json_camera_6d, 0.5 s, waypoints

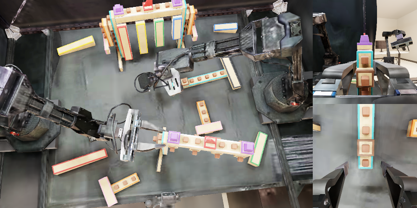R 74 -81 951, 23 24 94, 27 91 -30, 63. L 18 98 686, 94 5 -34, -16 94 -30, 31. Camera 910, -1 -32 -95
{"right": {"position": [0.074, -0.081, 0.951], "rotation": [0.933, -0.328, -0.147, 0.273, 0.913, -0.302], "gripper": 0.063}, "left": {"position": [0.018, 0.098, 0.686], "rotation": [-0.303, -0.338, -0.891, -0.157, 0.940, -0.304], "gripper": 0.031}}

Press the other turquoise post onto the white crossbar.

{"right": {"position": [0.084, -0.076, 0.971], "rotation": [0.927, -0.334, -0.170, 0.271, 0.911, -0.311], "gripper": 0.051}, "left": {"position": [0.018, 0.098, 0.690], "rotation": [-0.296, -0.340, -0.893, -0.151, 0.939, -0.308], "gripper": 0.000}}
